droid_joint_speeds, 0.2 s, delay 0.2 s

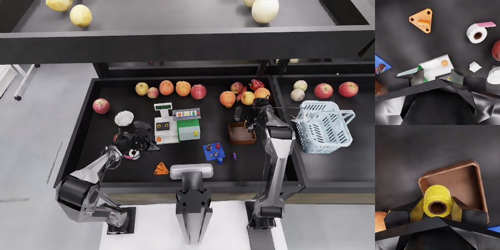R joints -5 128 -92 1 49 -79, 467 -336 105, 20 -1 -98, -94 28 -19, 43. L joints -21 86 -48 -1 35 0, 304 181 203, 38 -15 -91, 34 94 -1, 49. Camera -160 -4 1084, 54 0 -84, -3 -100 -2

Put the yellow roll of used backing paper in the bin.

[-0.01, 0.10, 0.04, 0.00, -0.12, -0.01, 1.00, 0.00, 0.00, 0.00, 0.00, 0.00, 0.00, 0.43]
